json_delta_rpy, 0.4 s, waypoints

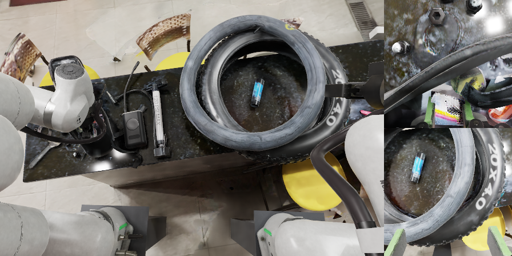R 350 -353 396, 46 -1 -89, 3 -100 2, 91. L 336 406 43, -20 21 -96, 97 20 -15, 33. Camera 65 -4 923, 32 3 -95, 3 -100 -2

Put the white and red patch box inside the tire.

{"left": {"position": {"x": 22.6, "y": -9.5, "z": 105.2}, "rotation": {"roll": -0.1, "pitch": 0.0, "yaw": -1.4}, "grip": 0.00}}
